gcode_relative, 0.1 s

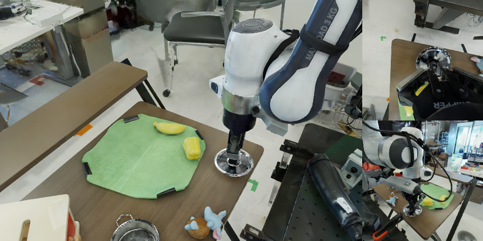R 466 -61 59, -2 -1 -100, -25 97 -1, 17. Camera 300 456 620, 41 -65 -64, -85 -53 0

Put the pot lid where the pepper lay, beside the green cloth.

G91 G1 X-0.4 Y0.3 Z-5.2 A0.0 B0.0 C0.0 S0.3
